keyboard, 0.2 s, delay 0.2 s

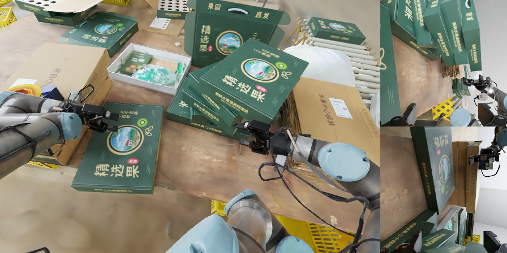R 211 502 340, -78 38 50, -38 -92 11, 88. L -212 516 366, 96 29 2, 29 -95 -13, 87. Camera 767, 6 81 58, 100 -8 0

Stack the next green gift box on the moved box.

R> d9 r5 s1 e1 x1 L> d8 r2 w7 e1
